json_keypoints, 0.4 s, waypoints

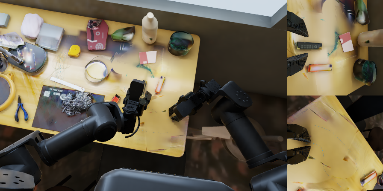R 285 -84 14, -35 34 -87, 69 72 1, 10. L 370 77 40, 61 -6 -79, -10 -99 0, 45. Camera 179 31 928, 19 3 -98, 17 -98 0
{"right": {"points": [326.5, -124.9, 119.0, 274.1, -94.8, 14.2, 295.2, -72.8, 14.4]}, "left": {"points": [296.1, 84.1, 134.3, 366.3, 44.6, 39.7, 372.8, 108.9, 39.7]}}

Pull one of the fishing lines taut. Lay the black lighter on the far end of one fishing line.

{"right": {"points": [325.1, -124.0, 116.4, 272.9, -94.0, 11.5, 293.9, -72.2, 11.6]}, "left": {"points": [293.0, 84.0, 112.4, 363.6, 48.4, 17.9, 369.3, 104.2, 17.8]}}
